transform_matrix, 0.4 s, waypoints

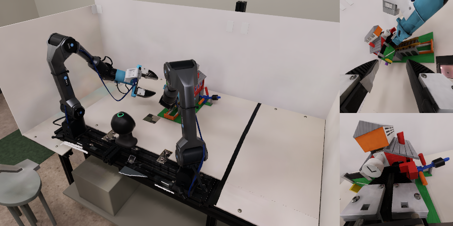R 433 -47 239, 96 14 -25, 8 -97 -25, 0. L 344 83 269, 56 -74 -36, -73 -25 -63, 69. Camera -543 -509 840, 71 40 -57, 49 -87 0
right matrix: 0.281 0.077 0.957 0.433 -0.219 -0.965 0.143 -0.047 0.934 -0.250 -0.254 0.239; gripper: 0.000
left matrix: -0.378 -0.734 0.564 0.344 -0.621 -0.251 -0.742 0.083 0.686 -0.631 -0.362 0.269; gripper: 0.069

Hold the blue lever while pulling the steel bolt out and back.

right matrix: 0.349 0.141 0.927 0.395 -0.219 -0.949 0.227 -0.046 0.911 -0.282 -0.300 0.236
left matrix: -0.378 -0.734 0.564 0.344 -0.621 -0.251 -0.743 0.083 0.687 -0.631 -0.361 0.269; gripper: 0.070
